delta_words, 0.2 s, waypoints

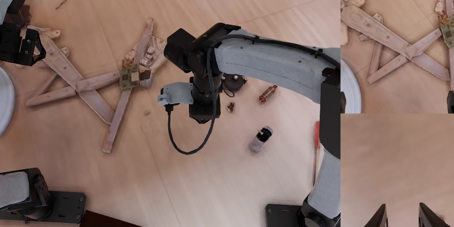R 80 630 339, 2 100 -2, 1 2 100, 32. L -311 460 402, 11 87 48, 97 0 -23, 97. Camera 709, 0 88 48, 100 0 0

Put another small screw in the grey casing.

R left 44 up 1 away 16 tipaway 2 ccw 16 tipleft 1 open 1 L right 0 tipaway 0 open 1
